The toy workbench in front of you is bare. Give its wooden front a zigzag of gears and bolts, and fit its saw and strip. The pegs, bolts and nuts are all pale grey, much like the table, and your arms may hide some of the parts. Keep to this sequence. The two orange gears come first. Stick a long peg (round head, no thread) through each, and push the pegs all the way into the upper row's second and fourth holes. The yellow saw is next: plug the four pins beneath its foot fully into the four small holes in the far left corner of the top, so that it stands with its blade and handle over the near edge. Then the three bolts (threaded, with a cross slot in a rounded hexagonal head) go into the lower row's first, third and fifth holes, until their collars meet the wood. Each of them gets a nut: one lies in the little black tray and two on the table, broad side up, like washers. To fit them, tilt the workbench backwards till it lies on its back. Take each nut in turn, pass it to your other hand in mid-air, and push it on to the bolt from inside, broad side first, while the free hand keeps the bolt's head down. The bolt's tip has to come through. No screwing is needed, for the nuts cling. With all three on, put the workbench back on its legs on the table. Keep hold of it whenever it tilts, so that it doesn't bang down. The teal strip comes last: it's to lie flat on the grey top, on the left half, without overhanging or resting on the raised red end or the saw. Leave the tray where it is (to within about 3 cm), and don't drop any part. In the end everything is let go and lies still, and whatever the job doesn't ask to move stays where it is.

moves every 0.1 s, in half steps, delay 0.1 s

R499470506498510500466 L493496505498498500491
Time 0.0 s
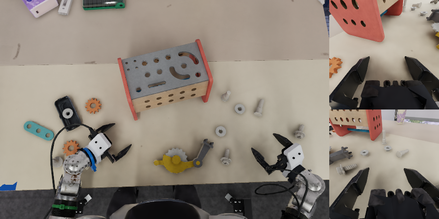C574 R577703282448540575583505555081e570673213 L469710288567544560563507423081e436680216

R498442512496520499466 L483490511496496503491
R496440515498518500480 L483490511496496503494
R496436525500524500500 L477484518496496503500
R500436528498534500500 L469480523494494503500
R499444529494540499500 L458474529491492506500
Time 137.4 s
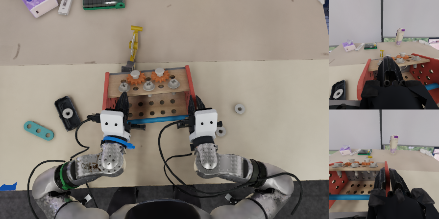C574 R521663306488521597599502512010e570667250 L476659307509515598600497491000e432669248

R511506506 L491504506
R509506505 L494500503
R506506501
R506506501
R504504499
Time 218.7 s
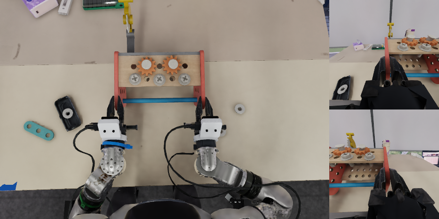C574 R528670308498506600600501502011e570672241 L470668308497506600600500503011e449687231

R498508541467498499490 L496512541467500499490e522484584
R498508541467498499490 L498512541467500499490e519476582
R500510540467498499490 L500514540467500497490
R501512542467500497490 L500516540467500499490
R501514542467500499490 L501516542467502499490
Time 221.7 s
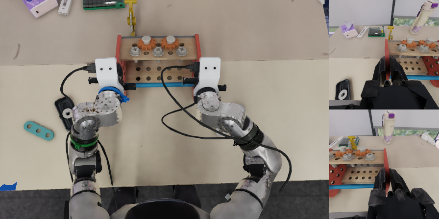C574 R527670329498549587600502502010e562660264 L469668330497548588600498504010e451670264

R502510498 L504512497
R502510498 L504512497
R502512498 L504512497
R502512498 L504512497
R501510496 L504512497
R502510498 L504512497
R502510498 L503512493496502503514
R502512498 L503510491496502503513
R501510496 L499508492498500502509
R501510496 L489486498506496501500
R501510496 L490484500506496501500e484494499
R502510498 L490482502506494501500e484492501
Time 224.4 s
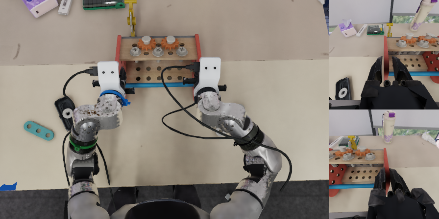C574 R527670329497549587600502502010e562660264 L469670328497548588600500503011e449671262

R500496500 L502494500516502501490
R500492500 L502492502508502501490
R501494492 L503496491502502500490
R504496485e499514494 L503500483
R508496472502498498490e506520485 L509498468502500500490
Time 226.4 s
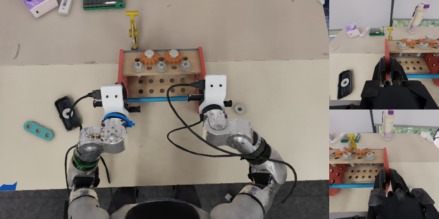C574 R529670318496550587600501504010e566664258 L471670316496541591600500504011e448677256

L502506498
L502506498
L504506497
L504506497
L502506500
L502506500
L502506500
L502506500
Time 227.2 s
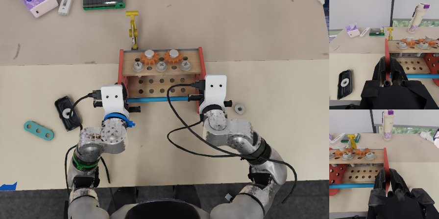C574 R529670318496550587600501504010e566664258 L471670316496541591600500505011e448677256

L502506500
L502504500
L502504500
R502502500500500498526 L502504500498500498526
R502502500500500498526 L502506500498500498526
R500498502502500500519 L500502500498500498520
R499488504
R499488504
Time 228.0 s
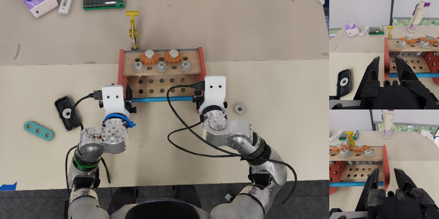C574 R530672318497552586600500504035e566664257 L472671316496542590600500504035e448678255

R498490502 L498496500
R498492502 L498496500
R500494502
R500496500
R499488484 L499490484502500502500
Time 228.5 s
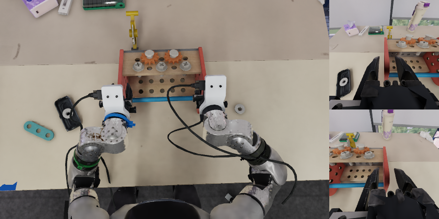C574 R530671318497550586600500504035e566664257 L472671316497543590600499504035e446676255

R501478465504500501500 L499480470504500501500
R500470447514498502500 L504464449512502500500
R498466438525498502500 L508458436514504498500
R498470450525498502500e527498463 L517470443511508492500
R496470503517502516500e511492490 L528484471505518479500e452458477
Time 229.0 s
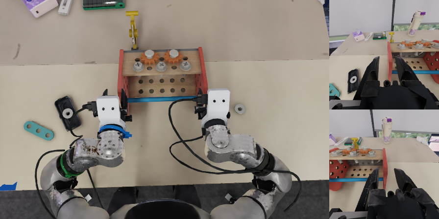C574 R530665310496541591600500504035e569665254 L470663308494534594600504505035e435668254

R494476550507506529500 L520486499506526475500
R492492550498504527500 L506484509508518485500
R499498557494506525500 L504478514512518484500
R498496565495506529500 L503474520514520484500
R497498559496506527500 L495478519512514486500
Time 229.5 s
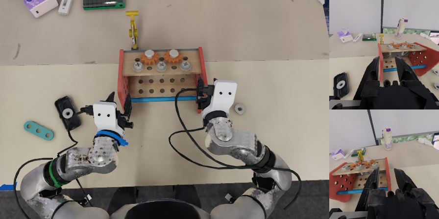C574 R529659320492534594598520501035e567664256 L475661307517530594598489486035e427663248

R500502563494506527500 L495476521514516486500
R499498569493506530500 L495476521514520486500
R500498561494506525500 L491480518513516490500
R513516555485502523500e475500522 L486484516513520494500
R523528553477498524500e479494522 L484490513514528496500
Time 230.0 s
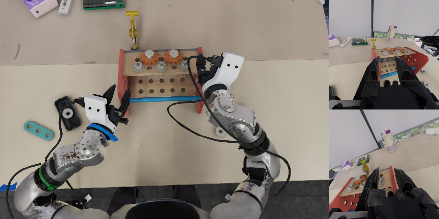C574 R529658333488536593592539496035e563663262 L476658310535521591593480469035e425663242

R539544526469492511500 L473502508513528506500
R547558492467488497500 L468508503514526514500
R529550477474486492500 L472508500512518514500
R523548468476484490500 L471514497509514521500
R528552459475482486500e512508484 L466522491510514525500
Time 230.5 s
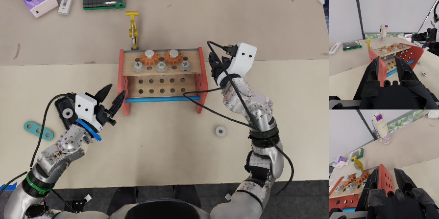C574 R538667334484553583592538493035e564661261 L472661309552518584586488450035e422661235

R528546461480484487500e506512487 L468522491508510523500
R524546460480482487500 L470522491508510525500
R538548457479484481500 L471524486511512529500
R530546463479486483500 L474526488508508527500
R530546461477486483500 L483526484510508527500
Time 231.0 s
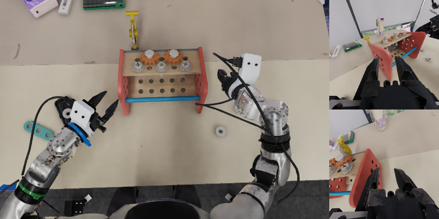C574 R546676326483566573596527497035e567661258 L467668306556525579581503442035e420658230

R531554456475482484500e512496486 L490530477511510531500
R530550461477484485500e512496486 L494528477510510527500
R534550460479486483500 L520524471512508522500
R538550459477486481500 L541526465515508520500
R536550460477486483500 L547526462513506518500
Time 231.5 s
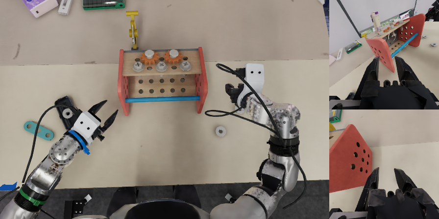C574 R553686318485579560599515505035e571659255 L469675300556530577575522437035e420658226

R534550460477486483500 L555520465512504514500
R532546460479488485500e521474480 L556514469511500508500
R528542463481488485500e519472481 L554512471511500506500
R524534472486492488500 L542514473507500505500
R512536476487492492500 L535512478505500505500
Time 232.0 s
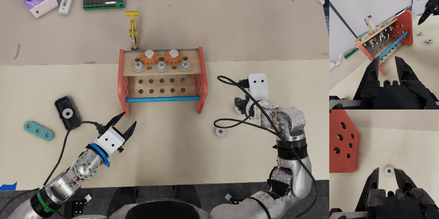C574 R560693311489587549599506512035e574655252 L480678294556527578572531438035e421662226

R517526479489494492500 L530508483
R515520481491496493500 L524506486505500503500
R514518484491496495500e507480495 L518508487
R512516486491498495500e507480495 L514506488
R508518487491498497500 L515504490504500501500
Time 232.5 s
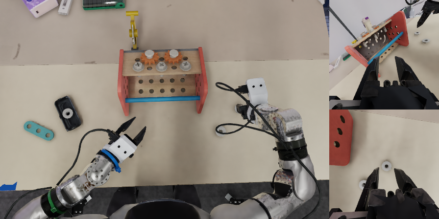C574 R564698308494590543599499516035e575653250 L486679291555526579571534439035e424666229

R502518486492498501500 L515502490
R508514487494498499500 L515502490e502500512
R509510491 L511500492e498494512
R507508493 L505502493
R505504495 L503504493
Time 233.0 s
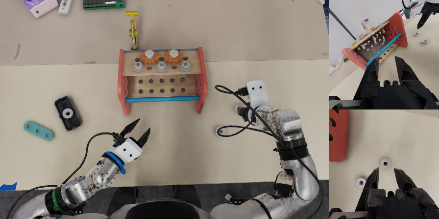C574 R564700306492591540598500518035e576652250 L489680290555525580571536440035e424667231

R505504495 L501502494
R505504495 L499502496
R503504495
R503504495
R504502497
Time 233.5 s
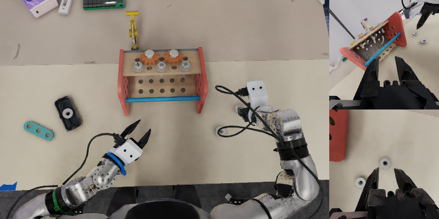C574 R564700306493592539598500518035e576652250 L489680290555525579571535439035e424667230

R500500498
hold
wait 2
R497514505500500500519
R495526509500500500519
R496530511500500500510
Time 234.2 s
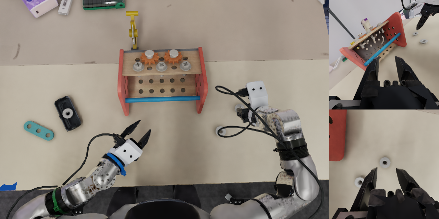C574 R564701306493592539598500517048e576652250 L489680290555525579571535439035e424667230

R497528509
R497524509
R497522509
R497520507
R497518507
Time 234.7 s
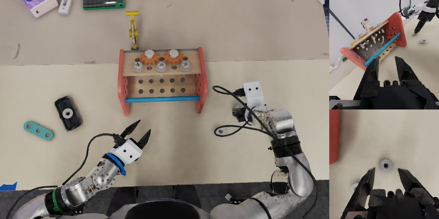C574 R564707308493592539599500517053e574655252 L489680290555525579571535439035e424667230

R497518507
R497518507
R497512505
R498506502
R496502503
